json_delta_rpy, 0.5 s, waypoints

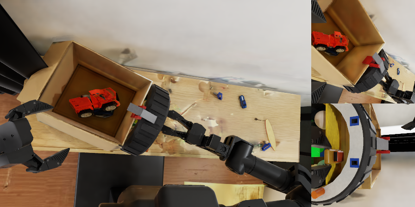R 301 -21 212, 35 91 -22, 93 -36 -1, 36. L 249 302 394, 28 -57 -77, -90 -44 0, 108. Camera 277 230 1019, 9 -27 -96, 8 -96 28

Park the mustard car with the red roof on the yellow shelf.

{"right": {"position": {"x": -1.2, "y": -1.7, "z": 5.8}, "rotation": {"roll": 4.7, "pitch": -1.7, "yaw": -0.5}, "grip": 0.35}, "left": {"position": {"x": 0.1, "y": 0.2, "z": 0.1}, "rotation": {"roll": -0.1, "pitch": 0.0, "yaw": 0.0}}}
